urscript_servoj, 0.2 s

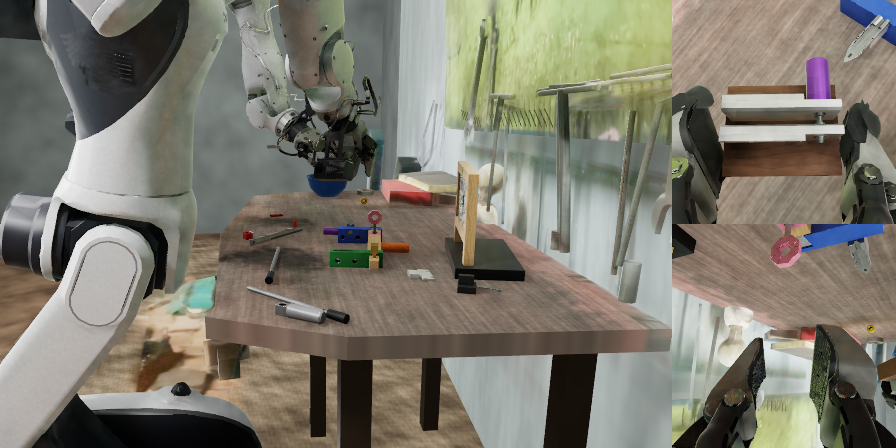R joints 48 -97 -59 -113 -125 -12 7, 385 44 163, 37 41 -83, -81 58 -8, 29. L joints -43 -36 106 -112 18 11 50, 358 304 150, 63 -62 -47, -76 -61 -23, 70. Camera 214 -1083 336, 10 97 -24, 99 -11 0
servoj([0.8379, -1.7010, -1.0366, -1.9755, -2.1875, -0.2129, 0.1252]) # right
rq_move(194) # right
servoj([-0.7506, -0.6352, 1.8511, -1.9528, 0.3164, 0.1927, 0.8726]) # left
rq_move(106) # left

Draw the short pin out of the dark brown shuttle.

servoj([0.9613, -1.7362, -0.9884, -2.0176, -2.3261, -0.1693, 0.0273]) # right
rq_move(196) # right
servoj([-0.6861, -0.7659, 1.7055, -1.9077, 0.4395, 0.1810, 0.8292]) # left
rq_move(193) # left
